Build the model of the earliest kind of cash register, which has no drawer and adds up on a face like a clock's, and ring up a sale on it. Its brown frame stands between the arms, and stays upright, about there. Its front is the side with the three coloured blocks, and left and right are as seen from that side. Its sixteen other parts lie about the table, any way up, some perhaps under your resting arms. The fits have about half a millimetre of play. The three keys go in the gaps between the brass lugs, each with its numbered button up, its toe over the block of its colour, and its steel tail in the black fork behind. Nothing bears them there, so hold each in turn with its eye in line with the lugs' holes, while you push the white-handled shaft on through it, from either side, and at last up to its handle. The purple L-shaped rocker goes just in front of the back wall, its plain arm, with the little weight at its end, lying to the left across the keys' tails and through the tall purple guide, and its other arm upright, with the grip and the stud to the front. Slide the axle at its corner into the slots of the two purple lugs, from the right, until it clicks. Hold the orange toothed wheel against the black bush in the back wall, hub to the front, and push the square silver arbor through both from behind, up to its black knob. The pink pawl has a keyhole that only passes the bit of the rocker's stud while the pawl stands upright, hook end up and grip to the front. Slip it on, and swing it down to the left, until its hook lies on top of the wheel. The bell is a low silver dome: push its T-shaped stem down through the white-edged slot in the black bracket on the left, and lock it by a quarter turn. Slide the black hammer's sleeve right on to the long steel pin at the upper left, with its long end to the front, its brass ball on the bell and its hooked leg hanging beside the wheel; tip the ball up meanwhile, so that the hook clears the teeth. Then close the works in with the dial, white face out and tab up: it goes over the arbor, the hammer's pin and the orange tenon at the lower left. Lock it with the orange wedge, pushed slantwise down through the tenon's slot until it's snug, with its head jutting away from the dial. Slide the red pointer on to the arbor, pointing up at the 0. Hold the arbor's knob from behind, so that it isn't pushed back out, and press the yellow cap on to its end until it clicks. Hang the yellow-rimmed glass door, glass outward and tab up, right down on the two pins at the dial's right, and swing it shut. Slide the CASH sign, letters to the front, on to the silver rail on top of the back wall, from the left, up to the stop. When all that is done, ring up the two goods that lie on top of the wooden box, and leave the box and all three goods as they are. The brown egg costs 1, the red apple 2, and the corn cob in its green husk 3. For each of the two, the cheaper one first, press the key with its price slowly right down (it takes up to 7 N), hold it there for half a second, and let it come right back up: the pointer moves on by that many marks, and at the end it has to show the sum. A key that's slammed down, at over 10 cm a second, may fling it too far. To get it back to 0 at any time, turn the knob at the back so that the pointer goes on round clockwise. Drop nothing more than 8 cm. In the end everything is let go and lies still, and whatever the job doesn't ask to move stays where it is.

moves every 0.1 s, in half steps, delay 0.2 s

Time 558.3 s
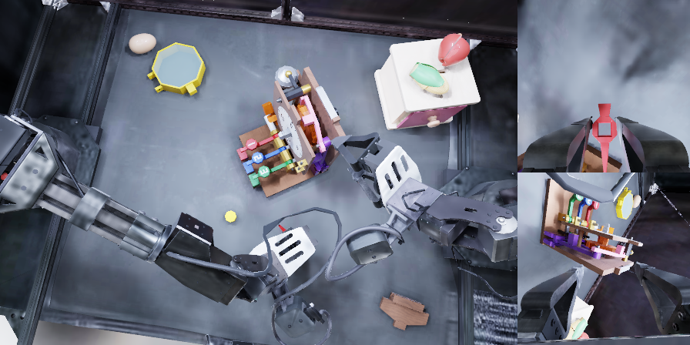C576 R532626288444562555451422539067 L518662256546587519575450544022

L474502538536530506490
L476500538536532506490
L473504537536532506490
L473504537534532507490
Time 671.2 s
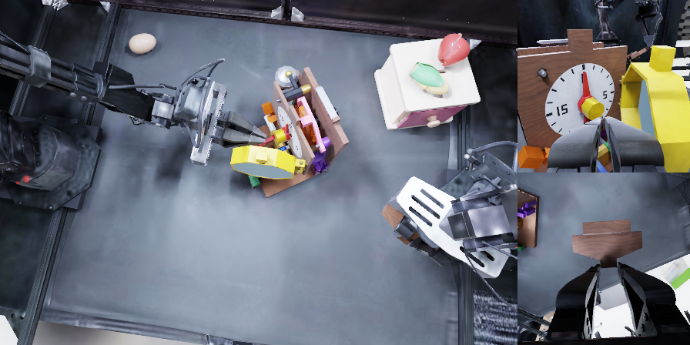C576 R556634259489599492574503433021 L503646301596509475525497597000

R461430568468524521490
R458430571468522521490
R456428569466520522490
R451430574464518524490
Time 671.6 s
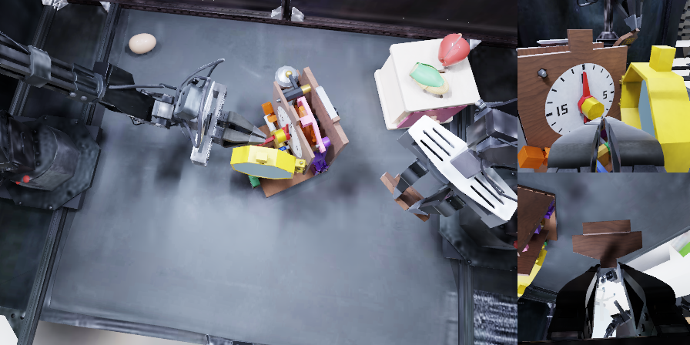C576 R553623271475594476565498424021 L503646301596509475525497597000

R448432579467516526490
R448442579473514526490
R447452577477512525490
R452460570480512523490
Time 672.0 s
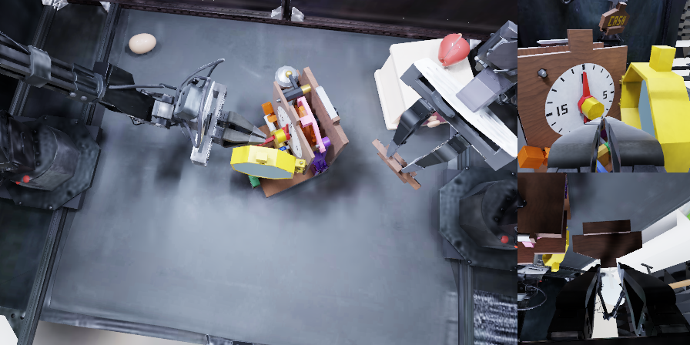C576 R546612284460583462558491419021 L503646301596509475525497597000

R450466572482510522490
R449470578487512523490
R448474583487512523490
R462482559491510516490
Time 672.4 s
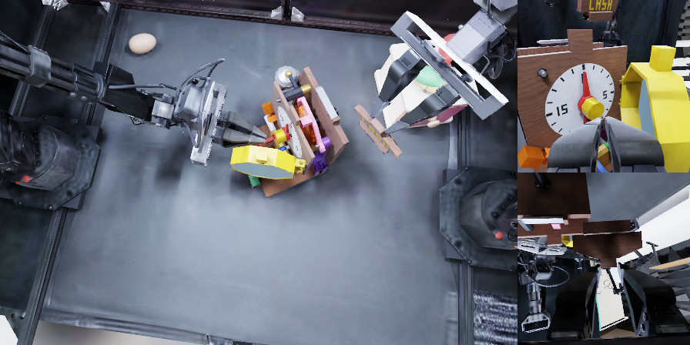C576 R539606295447572456555489417021 L503646301596509475525497597000

R462490561493510516490
R456492571492510518490
R456494579492512520490
R455504584494514520490
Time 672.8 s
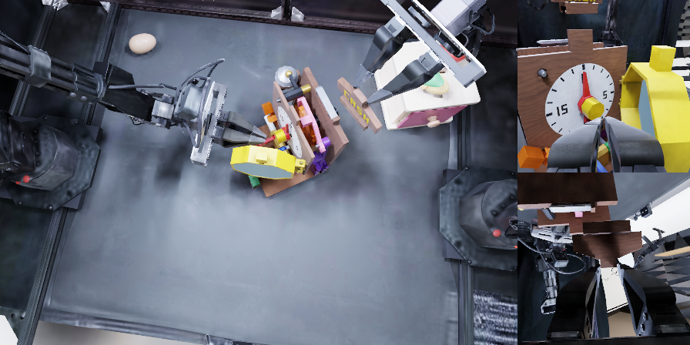C576 R533604304438564455552490415021 L503646301596509475525497597000

R456512579498514519490
R458514572498512517490
R470506551499510513490
R477508544500508510490
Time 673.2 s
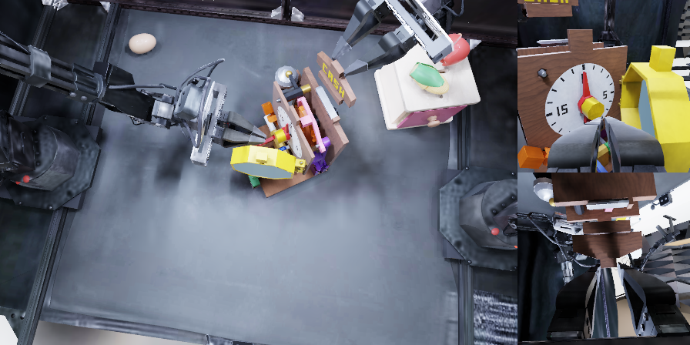C576 R526606316430557457547492412021 L503646301596509475525497597000

R477510538502506508490
R480512539502508508490
R481510535502508508490
R482508530501506506490
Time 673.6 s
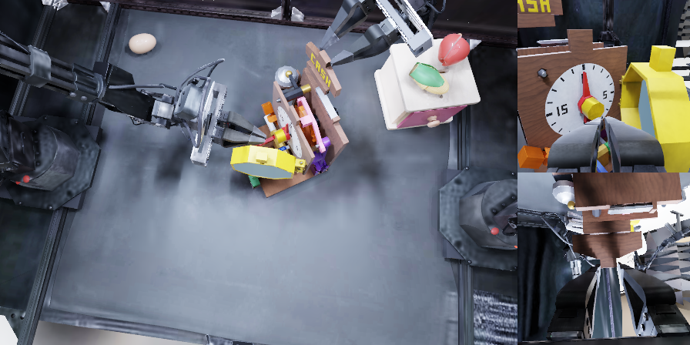C576 R523609321426554459545494411021 L503646301596509475525497597000

R487506525499506504490
R489502525499506504490
R487500523501504506490
R489502525501504506490
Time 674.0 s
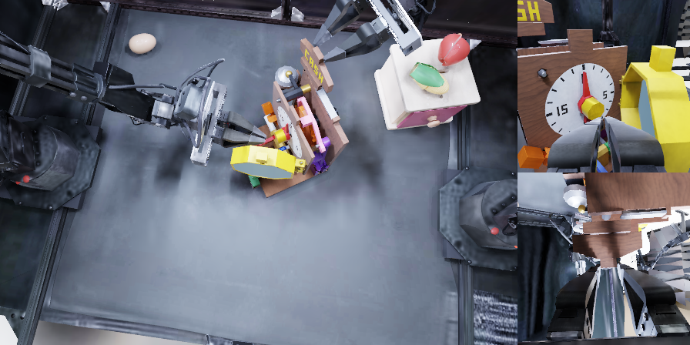C576 R521611324425553461544495410021 L503646301596509475525497597000

R489502525501504506490
R489500523501506504490
R490498521501506504490
R493494516
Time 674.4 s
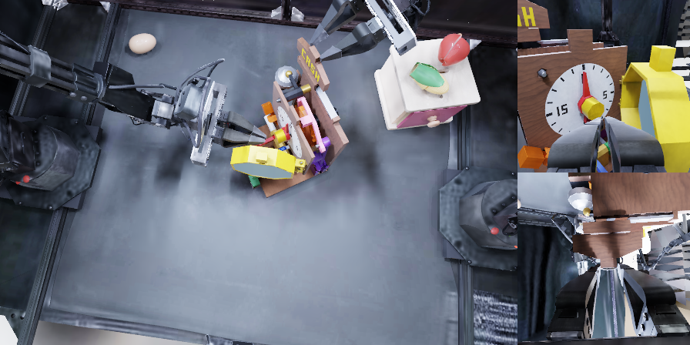C576 R520613326424552461543496410021 L503646301596509475525497597000

R495494513
R495494513
R495494513
R496494511
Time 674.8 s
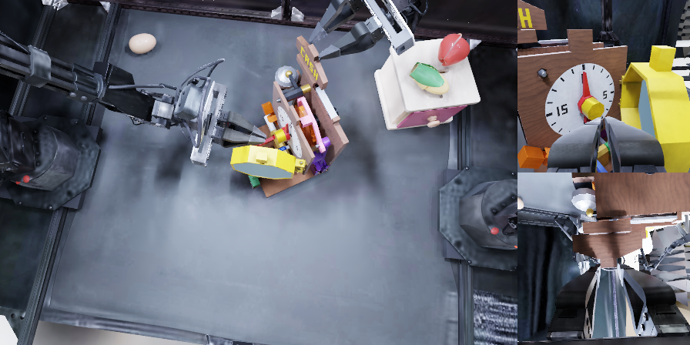C576 R520613326423552462542496409021 L503646301596509475525497597000

R497496507
R499498504
hold
hold
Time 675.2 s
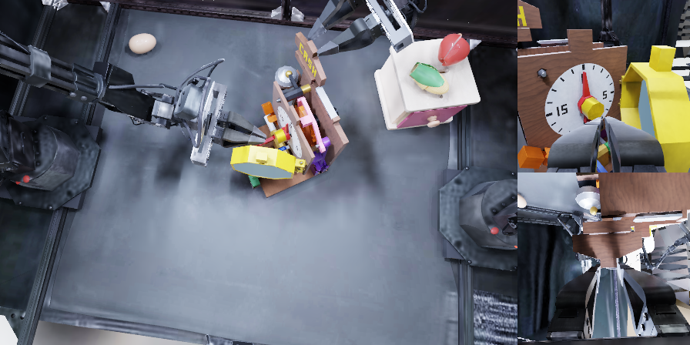C576 R520613328422551463541497409021 L503646301596509475525497597000

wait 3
R500504500
R502508498
R502510498498500502490
R503514495
R505514493
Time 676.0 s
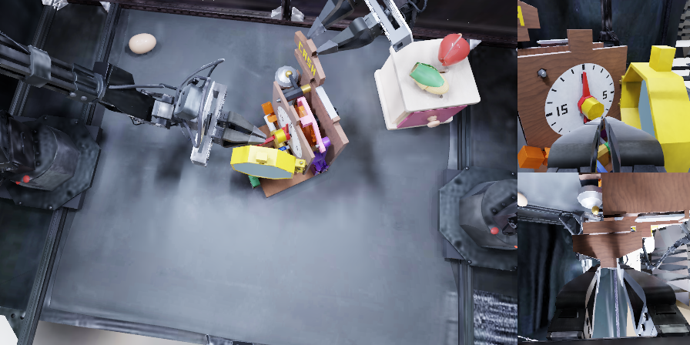C576 R519612328422551464541498409021 L503646301596509475525497597000

R505516493
R505512493
R505510495
R503508495
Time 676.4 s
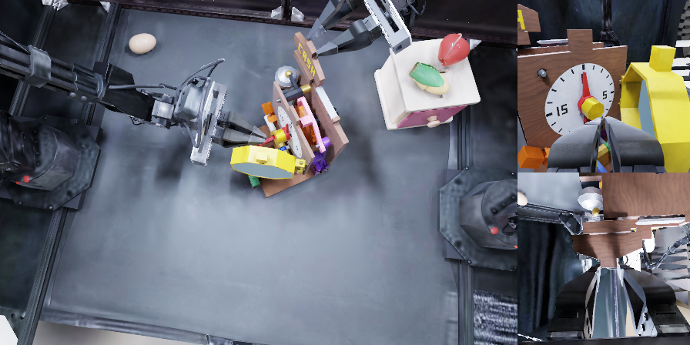C576 R519613328421550464541498409021 L503646301596509475525497597000

R503506493
R505506495
R505506495
R503504495
R501502496
